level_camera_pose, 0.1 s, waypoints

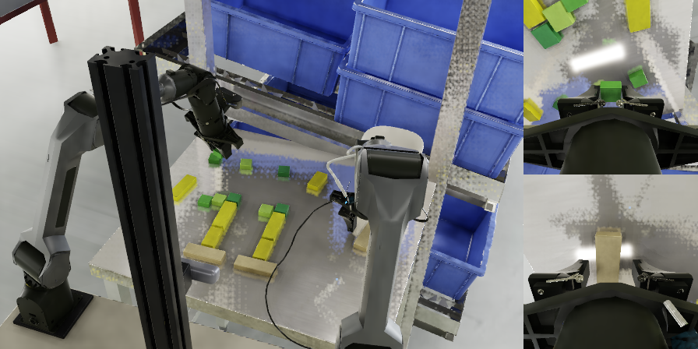R 215 865 901, 6 99 12, -87 -1 50, 53. L -103 808 1118, 17 96 24, -75 -3 66, 27. Camera 887, 0 62 78, 100 1 0
R554716475506599512413499550053 L474702530517596524425497566027

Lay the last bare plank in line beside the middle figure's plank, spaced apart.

R554717475508599511414501551054 L483704511526596511477496597015
